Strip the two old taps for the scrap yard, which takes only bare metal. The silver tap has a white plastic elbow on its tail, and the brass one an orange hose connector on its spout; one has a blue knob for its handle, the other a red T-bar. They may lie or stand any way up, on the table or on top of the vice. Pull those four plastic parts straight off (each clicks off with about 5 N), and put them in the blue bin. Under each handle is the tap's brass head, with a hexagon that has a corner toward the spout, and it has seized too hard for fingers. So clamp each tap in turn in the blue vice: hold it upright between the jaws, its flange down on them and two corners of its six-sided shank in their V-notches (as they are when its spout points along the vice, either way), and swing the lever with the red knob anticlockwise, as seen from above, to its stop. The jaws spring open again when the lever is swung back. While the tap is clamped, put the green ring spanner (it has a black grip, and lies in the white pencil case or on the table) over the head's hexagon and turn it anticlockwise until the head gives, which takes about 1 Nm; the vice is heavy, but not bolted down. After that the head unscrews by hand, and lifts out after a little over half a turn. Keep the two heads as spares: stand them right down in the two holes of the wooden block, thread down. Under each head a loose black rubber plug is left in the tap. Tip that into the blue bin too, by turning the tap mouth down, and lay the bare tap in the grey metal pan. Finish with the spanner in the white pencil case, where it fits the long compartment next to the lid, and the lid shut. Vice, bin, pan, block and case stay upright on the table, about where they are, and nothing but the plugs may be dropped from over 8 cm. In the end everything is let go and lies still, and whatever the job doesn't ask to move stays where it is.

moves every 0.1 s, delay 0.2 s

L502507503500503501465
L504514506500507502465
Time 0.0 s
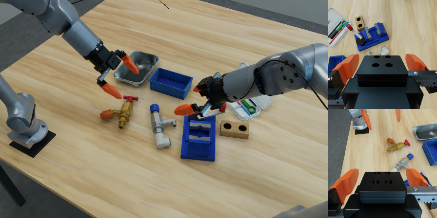C548 R512640383436567538445495417091 L477650409561578484545482587091

L509529515500513504479
L513541522501518505500
L515550527501520507500
L515552527500522508500
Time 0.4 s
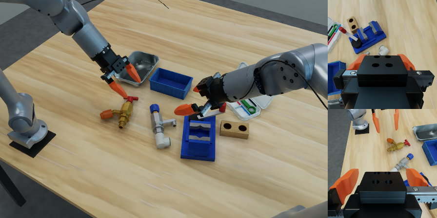C548 R512640383436567538445495417091 L479658412555580475561483578056

L516554528500522508500
L516554527500522508500
L515552525500522507500
L516552525500522507500
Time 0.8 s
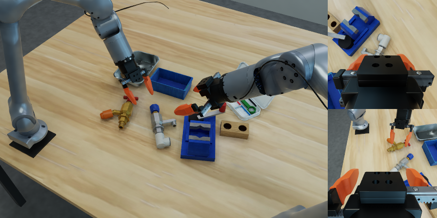C548 R512640383436567538445495417091 L486679422535585461585488551056

L513544522500519507500
L511537518500516505500
L508525513500510503500
L505516508500505502500
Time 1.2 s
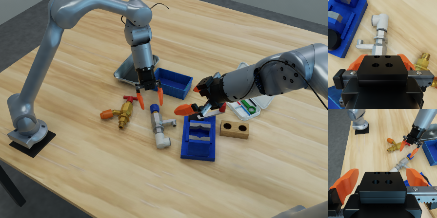C548 R512640383436567538445495417091 L492698431513588454598496521056

L502507504
L500502501
hold
hold
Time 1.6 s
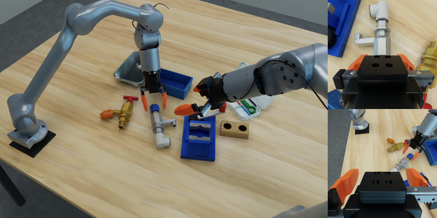C548 R512640383436567538445495417091 L493704434508588453599498514056

R500505507498500502460 L500507497
R500509514496500504460 L501513494
R501521531490502507471 L501519488
R500529544486503510490 L502522486
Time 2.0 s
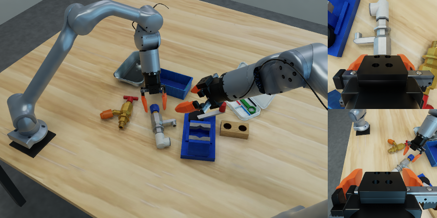C548 R512641384434566536446492416067 L494706434508588453599498514056

R502536551484503510500 L501516488
R502537552483503511500 L500510492
R502537554483503512500 L500505496500500501460
R502537554484503512500 L500502497500500501460
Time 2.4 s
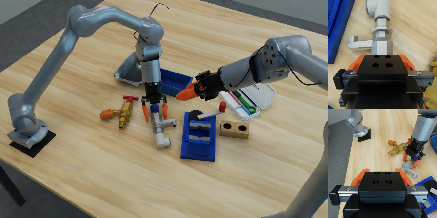C548 R511652402425561525447468421048 L494713430508588453599498514056

R502537553484502512500 L501500499500500500460
R501536552484502512500 L500500499500500500461
R501532545486502510500 L500496499500500500461
R501527537488502508500 L500492499500500500461
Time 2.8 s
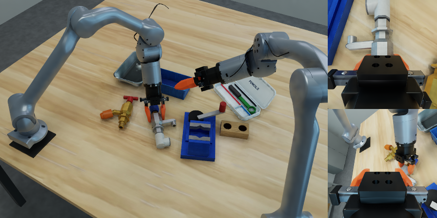C548 R511666424415551514454441433048 L494714429508588453599499514040

R501518525492501505500 L501482500
R501512515495501503500 L501475501
R500505508 L493467513511502493490
R501502503 L484462525520503487490
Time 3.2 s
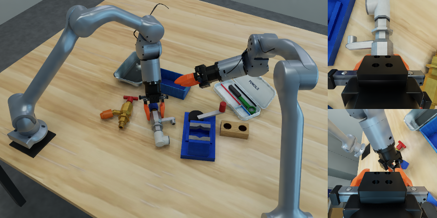C548 R511675437410543509459428444048 L493709429507588453599500514040

L492451532522503484490
L502447539523503484490
L513446540522503485490
L519446539521503486490
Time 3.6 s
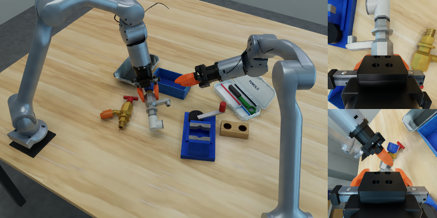C548 R511676438410543509460427445048 L490693440521595478598480507040

L523454534517502488490
L524462528513502491490
L518475519508502494490
L512484510505501496490
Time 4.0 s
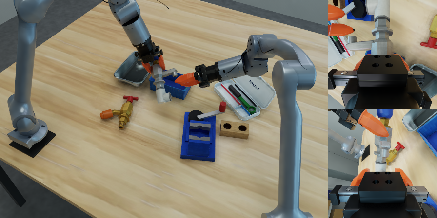C548 R511676438410543509460427445048 L497674455537593504593463495040

L505492505
L503496501
L502497500
L502497500
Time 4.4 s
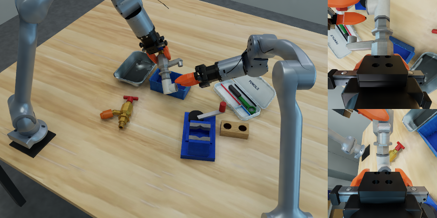C548 R511676438410543509460427445048 L501669459541591509591460491040

L502498500
L501498500
L501498500
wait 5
R493503500
R486507500
R478512498
R475514498499500500500
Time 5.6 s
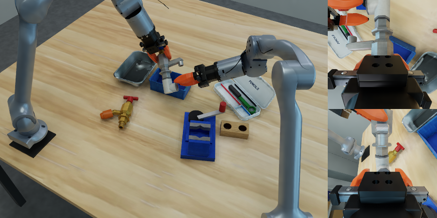C548 R509676439410542509460427445048 L501669459541591509591460491040

R480511497
R487507498
R494504499499500500460
R498502498499500500460
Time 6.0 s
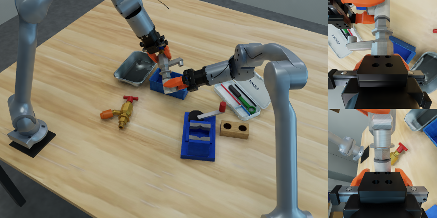C548 R501680439410542509460426446048 L501669459541591509591460491040

R500501499499500500468
R500501499499500500470
R500501500500500499470
R500501500500500499470
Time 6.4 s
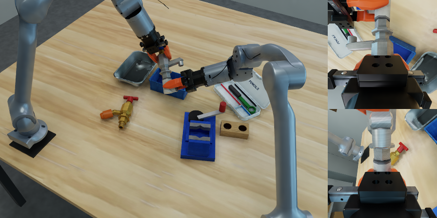C548 R500681438410542509460426446030 L501669459541591509591460491040

hold
hold
R500503496
R501506492
R502509486
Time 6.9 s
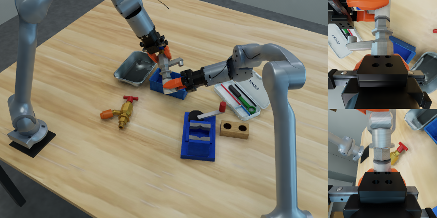C548 R500681438410543509460426446030 L501669459541591509591460491040

R503509485
R502505488
R502503492
R502501496 L492495497
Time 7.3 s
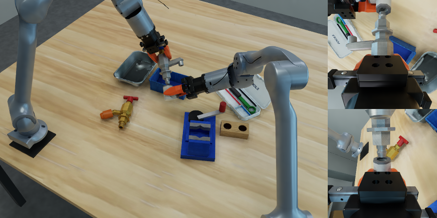C548 R501685433410543508460426447030 L501668459541591509591460491040

L484489494
R499497511500505497490 L464488485
R497496521500509494490 L448490477
R493498537501514488490 L449499477
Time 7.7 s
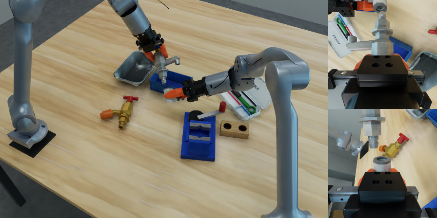C548 R502686433411544510458426448030 L496666457541591509591460491040

R492502552500520483490 L456508481
R491503554501521483490 L469512487
R493507553501521482490 L482509492
R495510550500521482490 L495507487505501500490
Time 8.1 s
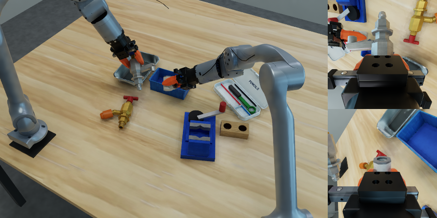C548 R501687451427561531431437463030 L477667449541591509591460491040

R495510548500521482490 L503505481511503501490
R496516543499521482490 L519506466519507501490
R494520539500520483490 L531507457525509501490
R494529522500510491490 L542509450527512502490
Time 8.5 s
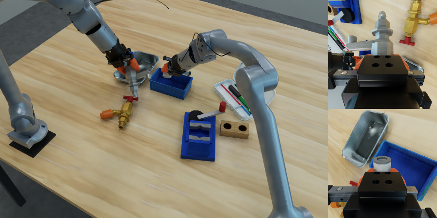C548 R502693473463578550408461493030 L476669444541589521591462485040

R493535506500501498490 L548510451527512502490
R501532500 L554511454526511502490
R501527499 L557511458525509502490
R500517499 L559511462524508502490
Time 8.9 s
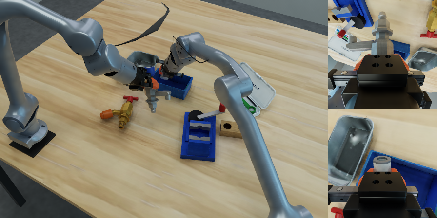C548 R500705481479582554404472505030 L494671427545575549588474459040

R500511499 L559511464523508503490
R499503500500500501514 L553510472519506502490
R500501500500500500513 L547509479515505501490
R501492499501500500510 L531506487510503501490
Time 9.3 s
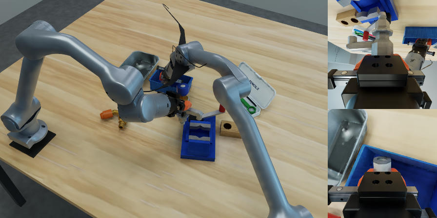C548 R500711481479582554404472505031 L519674412550555567583493444040

R501484497 L519505492505502501490
R502470494 L509502496
R504461491 L502501499
R519463481499500500500
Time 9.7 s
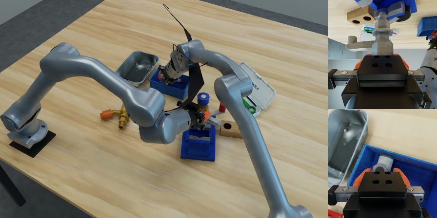C548 R501708479479582554404472506042 L531676407553547571580501440040

R534473469497500500500
R545480463495500500460
R547481462495500500460
R547483462495500500474
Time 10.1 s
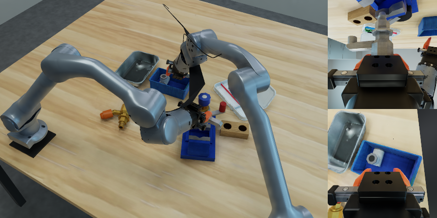C548 R510696469480584550404473506034 L531676407553547571580501440040

R547485460494500500494
R546488459494501500500
R545490458494501500500
R543494456493500499500
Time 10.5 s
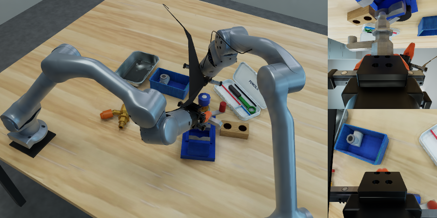C548 R530691452480588542404474507000 L531676407552547571580501440040

R541497456493500499500
R533501461494500500500
R527504467494500500500
R517506478495500500500
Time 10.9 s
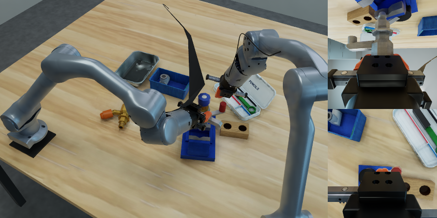C548 R546689433481592533403476509000 L531676407552547571580501440040

R509506488497501500500
R504503494
hold
hold
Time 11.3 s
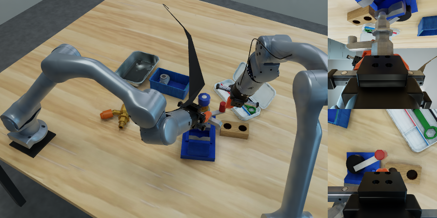C548 R553692425481594527403477511000 L531676407552547571580501440040

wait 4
L500507499
L500513499
R499509500 L499519498499500502490
R499518501 L499522497
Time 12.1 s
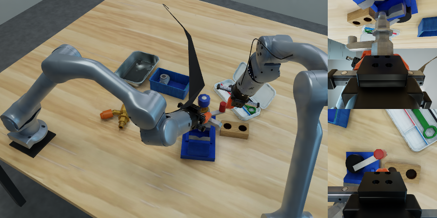C548 R553692425481594527403477511000 L531678407552547571580501440040

R500522506 L500520496
R500522512 L500517495
R496514522 L500512496
R492504531 L500509497
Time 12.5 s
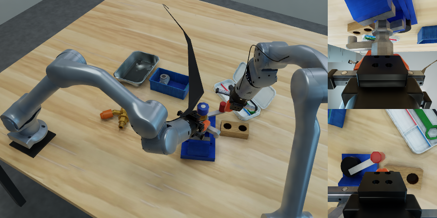C548 R553698427481594527403477511000 L531686406552548571580502440040

R485500533 L500504498
R480501531
R473501527
R470501523
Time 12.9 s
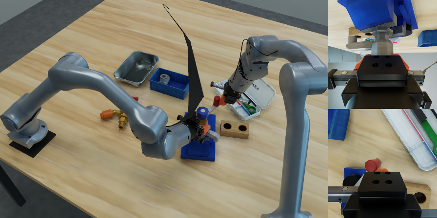C548 R549701439481594527403477512000 L531688405552548571580502440040

R466501517 L500501500500501501515
R464501513 L500501500500501501515
R467501507 L500501500499500500512
R472501503
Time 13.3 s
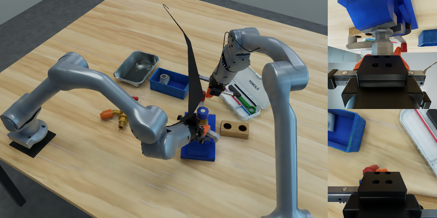C548 R537701447481594527403477512000 L531688405552548571580502440047

R477500500
R480500499
R482500497
R482500496
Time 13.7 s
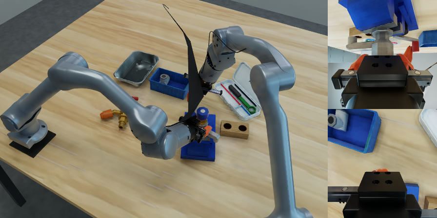C548 R528701448481594527403477512000 L531689405552549570580502440053

R483500494
R482500493
R481501490
R479501489
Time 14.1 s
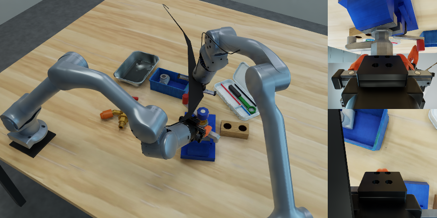C548 R523701447481594527403477512000 L531689405552549570580502440053

R481500489
R483500489
R489501492
R493501495
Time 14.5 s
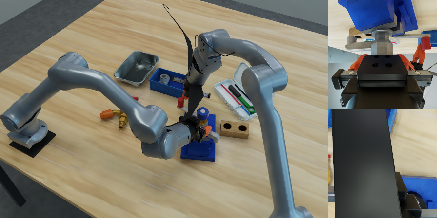C548 R517701444481594528403477512000 L531689405552549570580502440053

R493502495
R493502495
R493502495
R493502495
R493502495
R493502495
R498499499 L497497496
R503497503 L494494492
R506484506 L491489485
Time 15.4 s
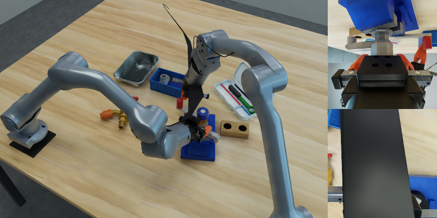C548 R517700444481594528403477512000 L531689405552549570580502440053

R509472508500499500500 L488486482
R530486517508492498500 L491489485
R552505526515486496500 L495493490
R565515523515486495523 L498490495
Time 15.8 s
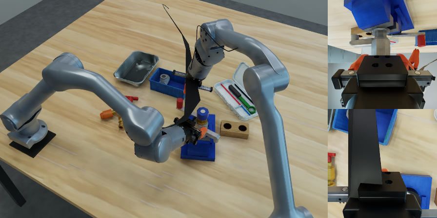C548 R520694446481594528403478506000 L527685400551549570580502440053

R564516523515485495523 L500485497
R565517523515485495515 L501476498
R565517524515486496500 L501470498
R557516519512489496500 L501476497500500498500
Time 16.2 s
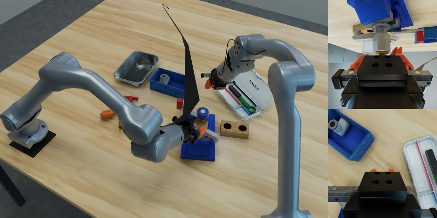C548 R544699457477586545404487476021 L526680398551549570580503440053

R550515516510490496500 L500485498
R533510512507493498500 L500493498
R523508507504497499500 L500497499
R509503503
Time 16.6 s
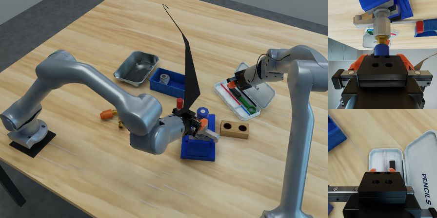C548 R565704466472578556410499457023 L526672398552549570580501440053

R503502501
hold
hold
hold
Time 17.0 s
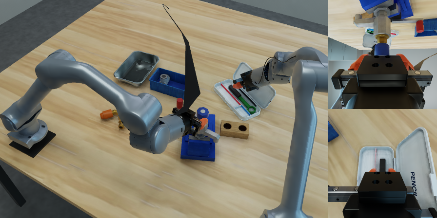C548 R569705467472577557411501455023 L526671398552549570580501440053

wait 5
R501506500 L504503504501500500500
R501513500 L507507509
R501519498 L509512516502499501500
R501520498 L511513519502498501500
R501516498 L509510515
R500511498 L505507510501499500500
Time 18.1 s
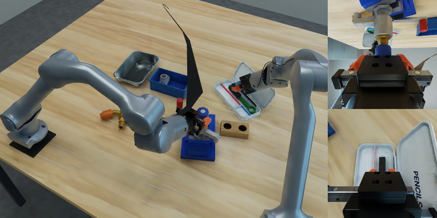C548 R569710468472576558411501455023 L529674401552547571580502440053

R501505499500499500477 L502504505501500500460
R501502499500499500477 L500502503501500501460
R501501499500500500487 L500501502500500501461
R501501499500501500487 L500501501500500500467
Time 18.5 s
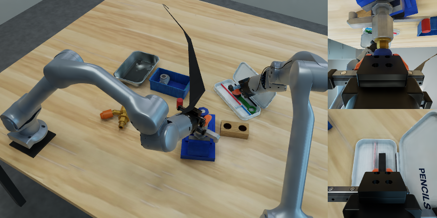C548 R569714467471577558411501454014 L531676404552546572580503441036

R501501499499501500487 L500501501500500500467
R501501498 L500501501500500500467
hold
hold
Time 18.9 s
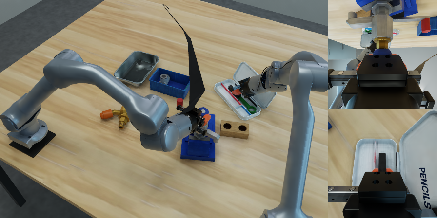C548 R569714467471577557411501455014 L531676404552546572580503441034

R501495500 L500494501
R500490500 L500488500
R500479501 L500481501
R499472500 L500477502
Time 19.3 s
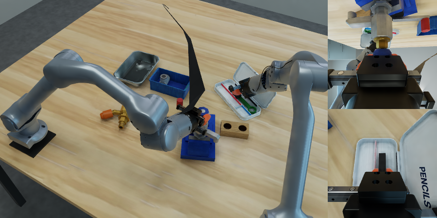C548 R569713467472577557411500455014 L531675404551546572580504440034

R490465490499503500490 L495488519492499503490
R480463478497506499490 L491499534485499505490
R470461471496507499490 L486505552481497506490
R466461468496508499490 L484512558478497508490
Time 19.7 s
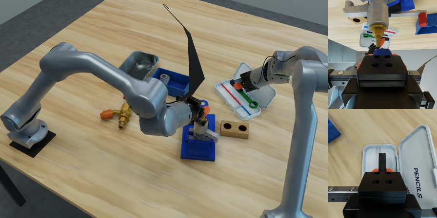C548 R567702463474579556409500459014 L530671409550554568580501440034

R463462467497509498490 L483515562478496508490
R462462467498510498490 L483518561479496507490
R461463466499512498490 L483521559479497508490
R461465466500513498490 L483523559479497508490
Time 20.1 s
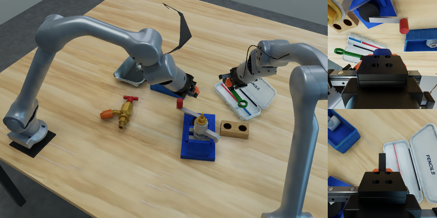C548 R555687449485583554404500474014 L523677431540579547582492443034

R459468466503513499490 L485527558480496507490
R460469467506515499490 L485530557480496508490
R464481475508514500490 L487532551482497507490
R468491485509511501490 L489533546485497506490
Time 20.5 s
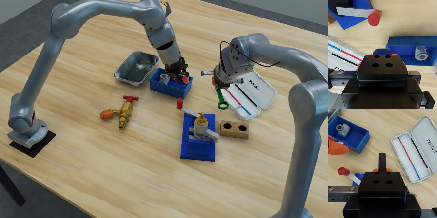C548 R541674436501582557400503498014 L516688454528594520585486449034

R481502491505506501490 L493535526492498504490
R491507497 L499537511
R499506499 L500531498
L499527498
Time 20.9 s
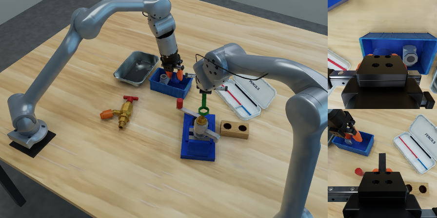C548 R532671430509576564401501512014 L513702470521598505588483455034

L499518498
L499511499
L501504500499500500514
L501502499499500500512
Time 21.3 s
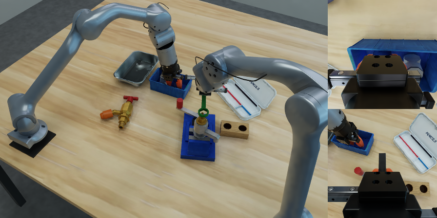C548 R532673430509577564401501512014 L512711469521598504588484455034

L501500499500500499510
hold
hold
hold
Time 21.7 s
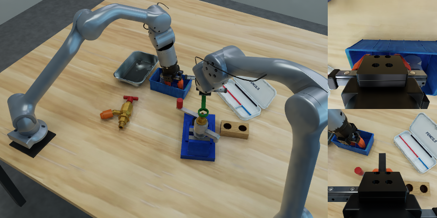C548 R532673430509577564401501512014 L512712469521598504588483455045

L500491499
L499483499
L500472500
L499465500
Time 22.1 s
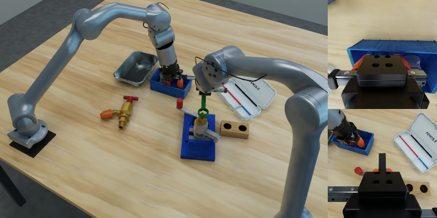C548 R532673430509577564401501512014 L512710469521598504588483455045

L500472501
L501483501
L500493500
hold
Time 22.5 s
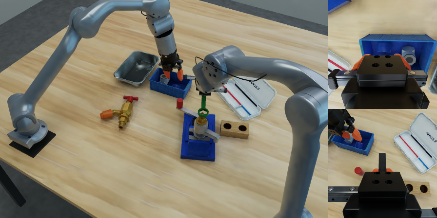C548 R532673430509577564401501512014 L511698469521598504588483455045

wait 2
R499501501
R499503501
R499505501
R500506500500500501490
